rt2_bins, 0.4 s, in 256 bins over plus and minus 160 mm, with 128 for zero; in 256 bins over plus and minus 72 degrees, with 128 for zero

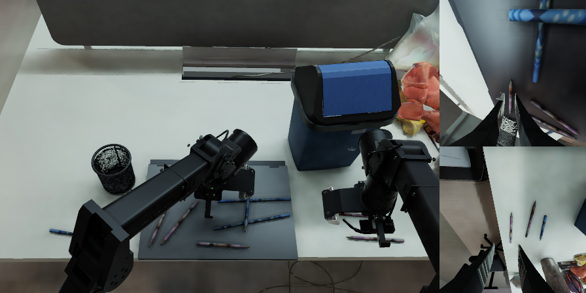R 345 -324 114, -1 -17 -99, 100 -1 0, 38. L 441 31 58, 34 16 -93, -94 2 -34, 19. Camera -4 -2 856, 57 0 -82, 5 -100 3

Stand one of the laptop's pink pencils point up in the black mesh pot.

0 128 128 128 128 128 128 143 131 128 118 128 128 127 205
